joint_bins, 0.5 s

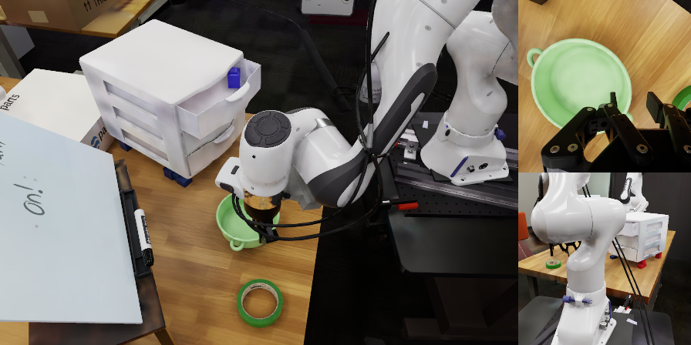R joints 44 28 -16 -120 2 146 7, 517 254 88, 3 -12 -99, -33 94 -12, 43. Camera 516 707 789, 1 -67 -74, -100 -1 0

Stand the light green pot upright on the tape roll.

124 137 132 130 128 135 128 127
